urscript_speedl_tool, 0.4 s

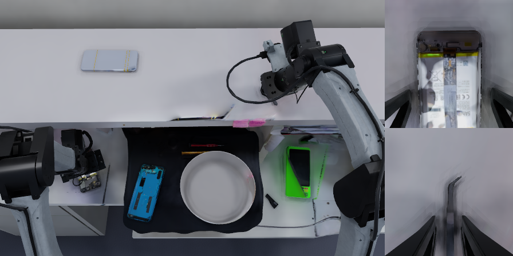R 223 658 488, -17 91 39, 94 2 35, 31. L -346 996 395, -14 93 33, 93 0 38, 94. Camera 856, 2 87 49, 100 -3 0

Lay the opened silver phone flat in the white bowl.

speedl(in_tool([0.002, -0.002, 0.001, 0.00, 0.00, 0.00]), a=5) # right
rq_move(171) # right
speedl(in_tool([0.002, -0.001, 0.001, 0.00, 0.01, 0.00]), a=5) # left
rq_move(172) # left
